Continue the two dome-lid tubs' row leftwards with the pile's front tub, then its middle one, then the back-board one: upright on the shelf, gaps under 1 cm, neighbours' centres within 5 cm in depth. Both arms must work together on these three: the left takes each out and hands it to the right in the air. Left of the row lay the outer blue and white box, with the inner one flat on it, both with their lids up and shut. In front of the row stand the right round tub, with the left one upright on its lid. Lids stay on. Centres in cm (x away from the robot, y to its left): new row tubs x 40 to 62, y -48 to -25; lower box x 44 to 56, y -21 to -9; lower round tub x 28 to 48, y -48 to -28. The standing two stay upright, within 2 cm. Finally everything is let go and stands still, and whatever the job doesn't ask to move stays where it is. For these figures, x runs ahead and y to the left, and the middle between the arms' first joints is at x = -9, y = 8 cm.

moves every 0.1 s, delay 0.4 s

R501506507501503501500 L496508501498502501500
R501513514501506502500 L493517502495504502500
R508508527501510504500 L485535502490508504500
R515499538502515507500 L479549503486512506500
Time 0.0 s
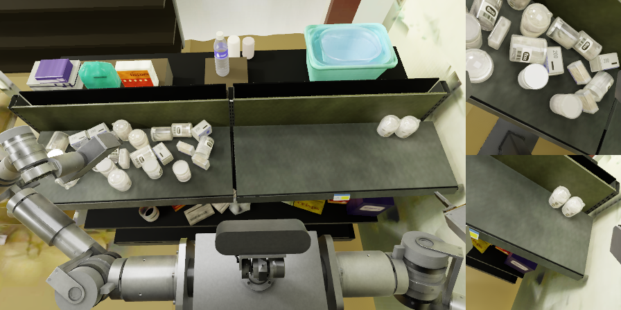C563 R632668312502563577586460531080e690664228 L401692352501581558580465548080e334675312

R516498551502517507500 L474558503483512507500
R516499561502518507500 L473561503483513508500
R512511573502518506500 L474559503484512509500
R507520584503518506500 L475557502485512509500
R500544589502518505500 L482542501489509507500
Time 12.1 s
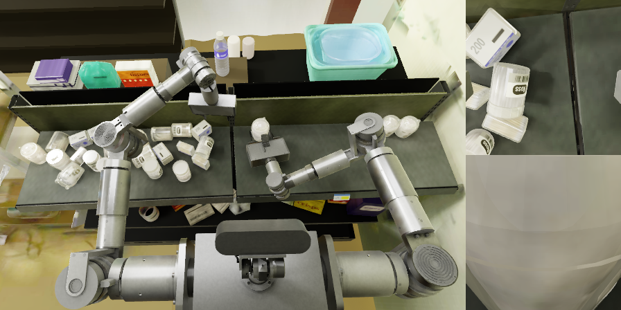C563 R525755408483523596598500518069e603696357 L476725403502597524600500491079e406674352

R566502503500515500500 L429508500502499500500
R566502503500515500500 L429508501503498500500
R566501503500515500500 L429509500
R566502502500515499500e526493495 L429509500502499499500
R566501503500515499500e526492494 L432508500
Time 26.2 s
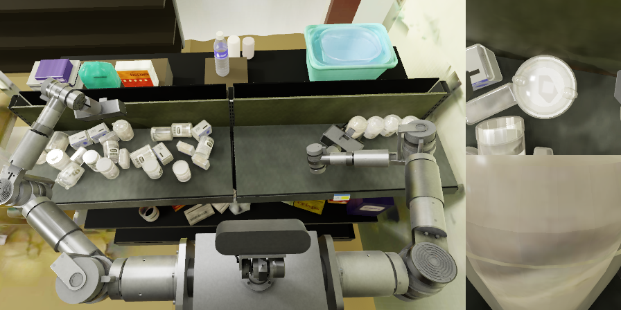C563 R626764414568523570572499430069e639702350 L375736414491589544598500519079e338688318

L500504500
L501509500
R500500500500500500514 L501519499
R500500500500500500511 L501526498
R498500497 L500528498
R495499495 L499528499
R488496489 L499525498
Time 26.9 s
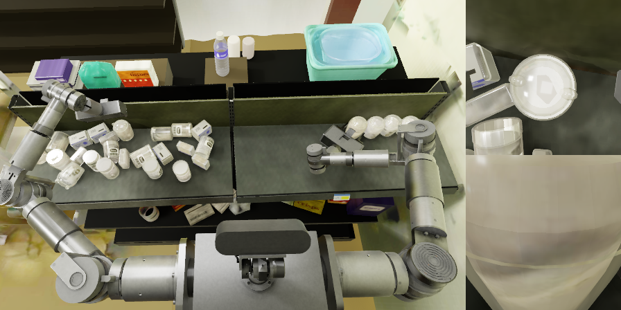C563 R627765414568523570572500430076e639703350 L375739415492589545598499518079e338690317

R482494483 L500522498
R477493480 L500518499
R476493479 L500515499
R482495485 L500510499
R488497491 L500507499
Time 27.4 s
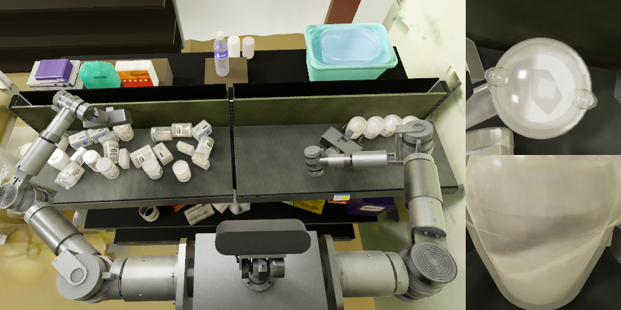C563 R623763410568523570572499430080e637703351 L375752414492589544598500518079e337695316

R494499496 L500504500
R497500499
hold
hold
hold
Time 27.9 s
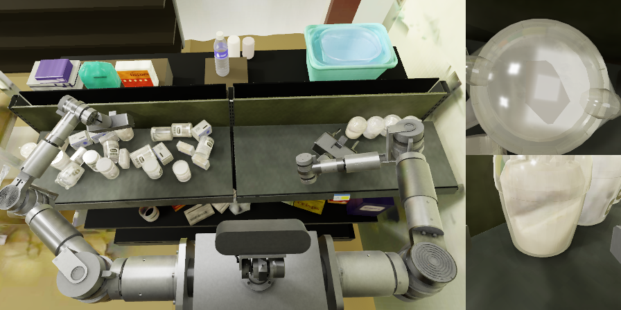C563 R615761403567523570572500431080e632704353 L375757414492589544598500518079e337697316

L500500500501500500495
L500500500501500500495
L499500500500500500489
L500500500500500500489
L500500500500500500489
L500500500500500500495
L500499500500500500495
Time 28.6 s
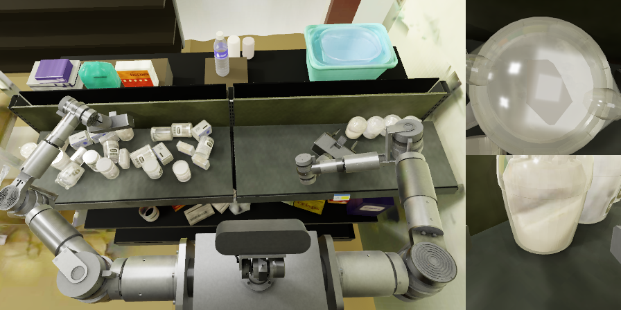C563 R615761403567523570572500431080e632704353 L375757414492589545598500519072e337697315

R491498499500497500500 L500492500500500500495
R481496498500494500500 L500485500500500500505
R461493496500488500500 L500470501
R444490494500483500500 L500457501
R435488492499480501500 L508455501
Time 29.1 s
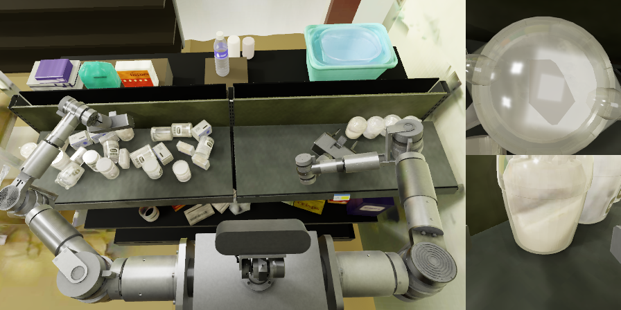C563 R614761403567524570573500431080e631704353 L375757414492589544598500519072e337696315

R432486492500479500500e464483509 L516459499
R433486492500480500500e462481508 L534474494
R431485492500479500500 L550487491501501500500
R431485492501479500500 L561496488501503501500
R432486491501480500500 L564500487500503501500
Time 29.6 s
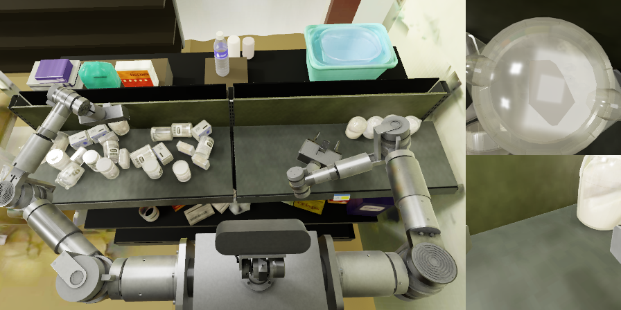C563 R590757399547525585588500452080e621701355 L376740413491590544598500519072e338691318

R431486491500479500500 L566501488500503500500
R432485491500479500500e473478500 L567500490500503500500
R433485491501480500500e475478499 L567501491500503501500
R432484491501480500500 L568501492500503501500
R437486491500481500500 L568501492500503500500
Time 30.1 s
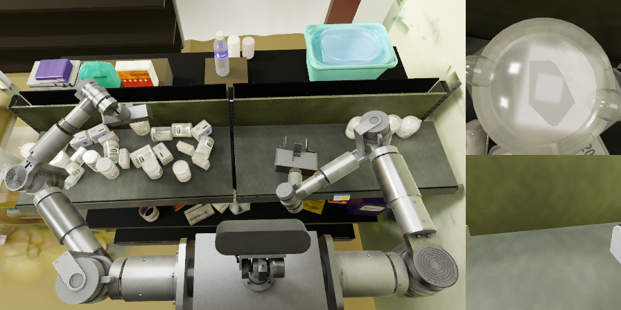C563 R551749394508525597600499492080e603692357 L407735408493589545598499518072e350686330

R439486491500481500500 L568500493500503500500
R457489494501487501500 L568500494500503500500
R473492497501492501500e499501500 L568501494
R487497498500496500500e504507501 L567501495500503501500
R498499500 L568501495500503501500
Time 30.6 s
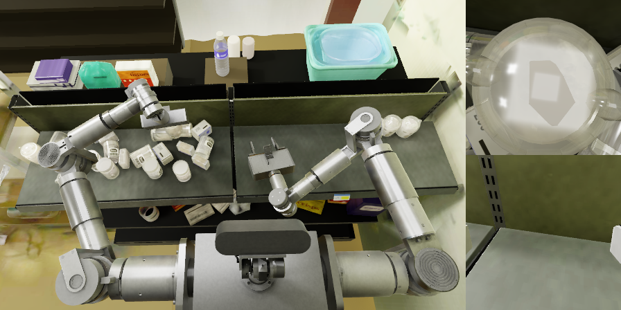C563 R516743388472525593596500529080e594684357 L441736404494589545599499515072e373682345

L567501497
L567501499500502500500
Re505509501 L566501499
Re506511501 L562501499500502501500
L547501499
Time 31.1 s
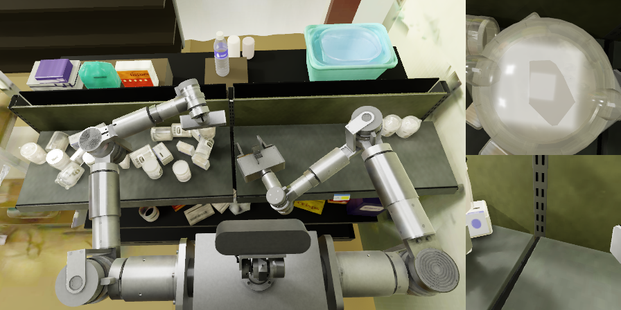C563 R508740387465524591593500536080e593683357 L471737403495589544599499513072e399679352

L531500499
L514500499
L505500499
hold
hold
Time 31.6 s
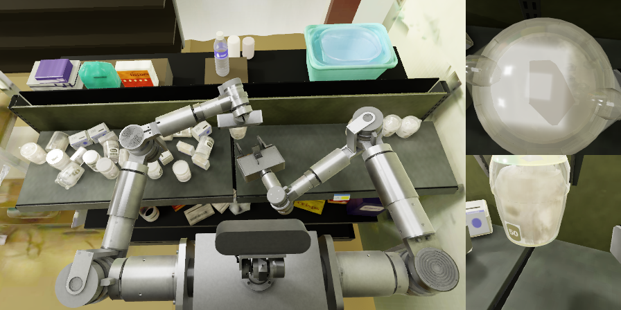C563 R508740387465524591593500536080e594685357 L501737404495590544599499512072e427677352

hold
R499502505
R497503509
R495506518
R493509525
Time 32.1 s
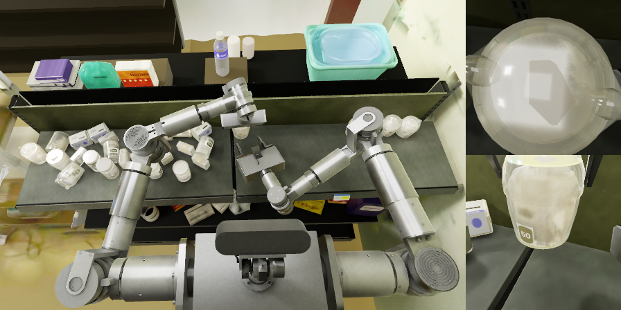C563 R508740387465524591593500536080e594686357 L502737404495589544599500512072e429677352

R493509528e506512501
R492508529e506514500
R494507524
R495506520
R496504514
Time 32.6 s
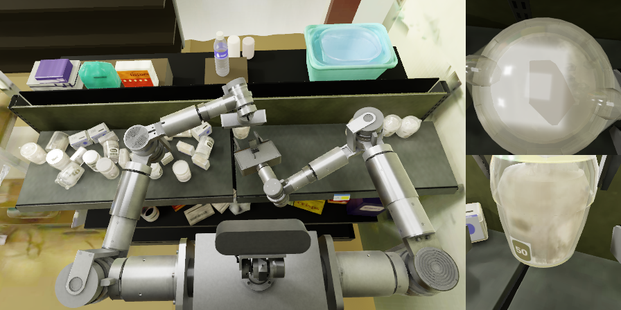C563 R505743397465524591593499536080e595688357 L502737404495589544599500512072e429677352

R498502508
R499501503500500500495e502507500
R500500501500500500495e503507500
R501501500500501500489
R500500500500500500489
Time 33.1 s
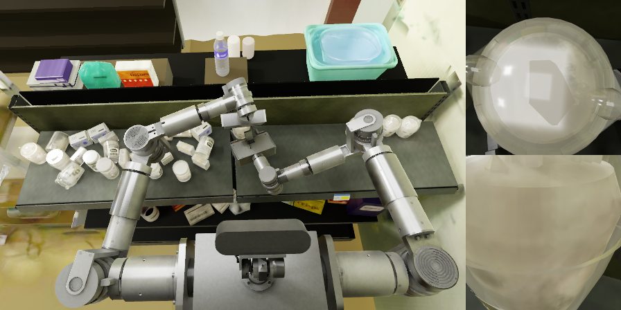C563 R502746406465524591593500536080e597691357 L502737404495589544599500512072e429677352

R499501500500500500489
R500500500500500500489
R499500499500500500495
R500500500500500500495
R500500500500500500495
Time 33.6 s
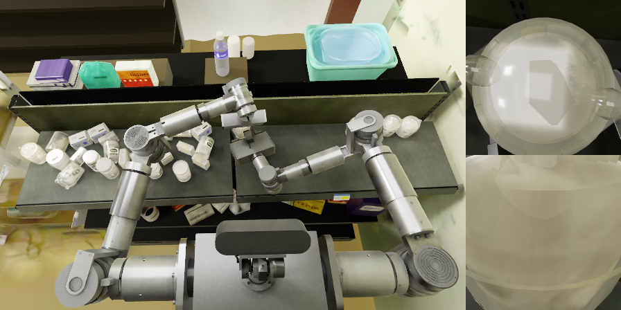C563 R502746406465524591593500536070e597693357 L503737404496589545599499511072e429677352

R500500501500500500505
R500500500
hold
L500500500500501500514
L500500500500501500508
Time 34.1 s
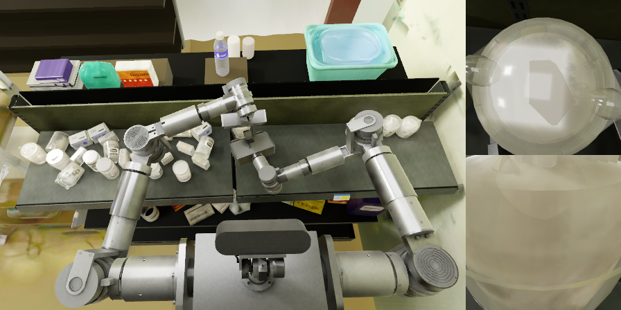C563 R502746406465524591593500536070e597693357 L502737404496589545599499511072e429677352

hold
hold
hold
hold
R500503500 L500495500
R500506500 L500490500
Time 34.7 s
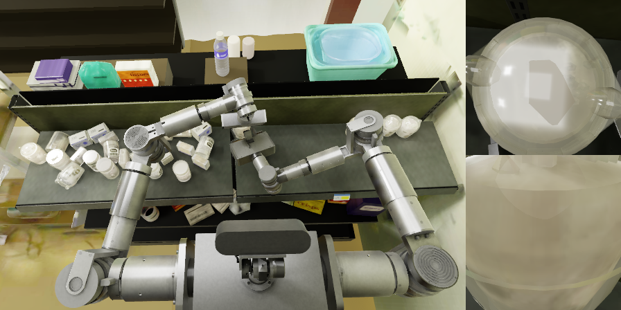C563 R502746406465524591593500536070e597693357 L503737404496589545599499511080e429676352

R500512500 L500478500
R500517500 L500470500
R509519500500503500500e503521498 L493472496
R517517500500506500500e505522498 L486478492500499499500
R537513501499512500500 L470492483499498499500
R553508502499516500500 L458504474498498500500e454498505
R560505503499518500500 L450511471497498500500e447503505
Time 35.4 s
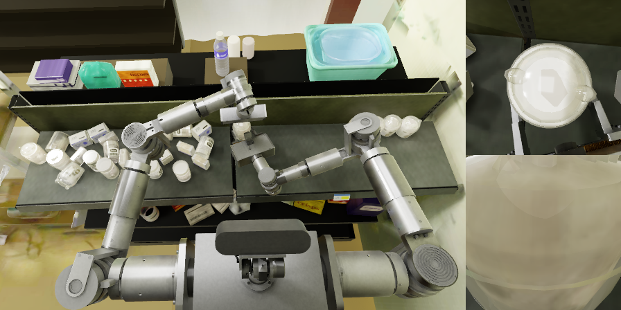C563 R502751407466523591594500535070e597697357 L502729404495589545599500510080e428672351

R564504504500520500500 L446513471497498500500
R565503503500520500500 L446515469497498499500
R565503503499520500500 L446515468497498499500
R564502504500520500500 L447515469497498500500
R564502504500520500500 L448515469497498500500
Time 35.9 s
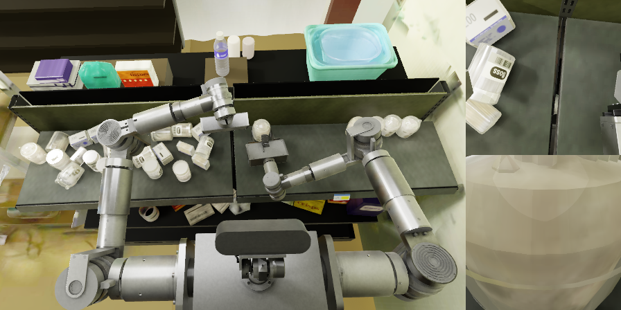C563 R526755408491523597600500509070e602704356 L484728391495591542599500513080e411670352

R565503503500520500500e517496500 L449515469497498499500
R566503504500520500500e518494500 L451514471497497499500
R563500504500519499500 L464510479498498500500
R562501503500519500500 L476507486498499500500
R559502503500518500500 L489504493
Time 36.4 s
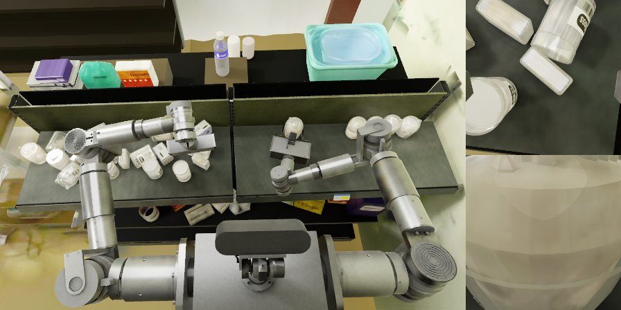C563 R564758410531525592595500468070e612706355 L455736371494593536599500516080e384678349

R557502503500517500500 L497501499
R548505503500514500500
R538508504500511500500e512499498
R525512503500506500500e507501498
R514512503
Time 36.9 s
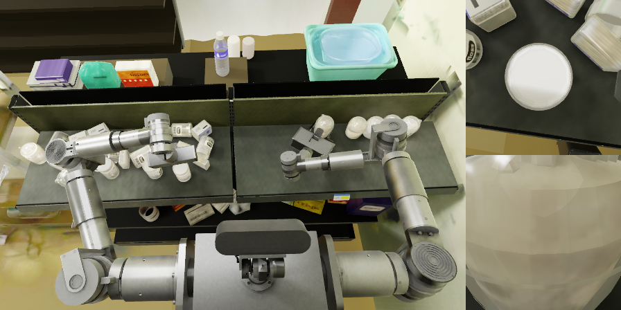C563 R593757413557524578581500441070e620706355 L444739365494594533598500519080e372682345

R507512501
R504511501
R501507500 Le500506500
R500504499 Le500507501
R500502500
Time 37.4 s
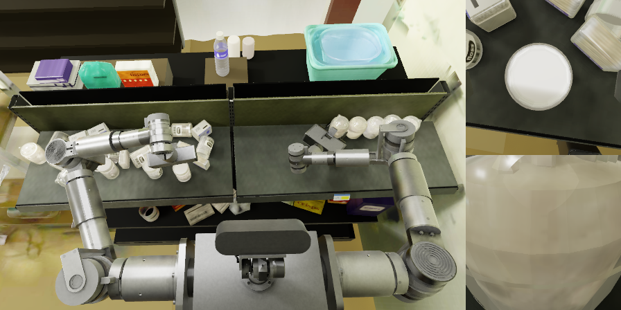C563 R608763414567524570572500431070e626707353 L444739365494594533598500519080e372683345

hold
hold
hold
L499505500
L498511501
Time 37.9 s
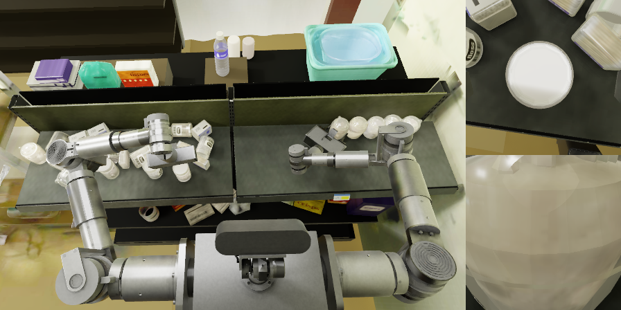C563 R609765414568524570572500430070e626709353 L444739364494594533598500519080e372684345

R500500500500500500514 L497521501
R500500500500500500510 L496529500
R498499498 L497530499
R495499495 L498527499
R488496488 L499522499
R481494482 L499518499
R477494480 L499512499e499514498
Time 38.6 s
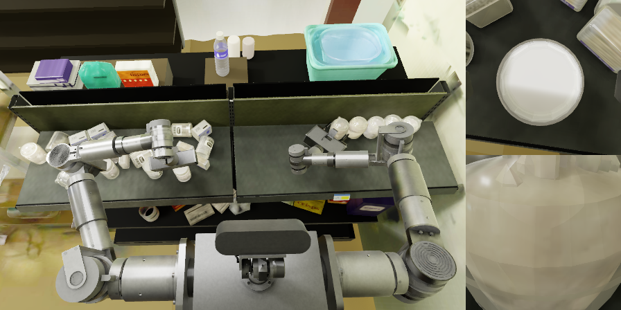C563 R609765414568524570572500430080e626709353 L443748365494594534598500518080e371690345

R477493480 L499507499e499512499
R482495485 L501504499
R487497490
R494499496
R498500499e496496502
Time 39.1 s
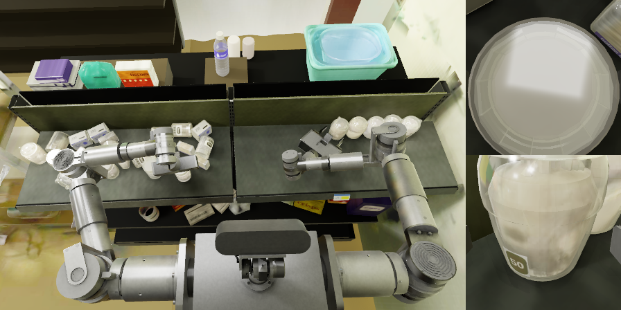C563 R601762406568524570572500431080e621710354 L443757365494594533598500519080e370696344

Re497496501
hold
hold
hold
hold
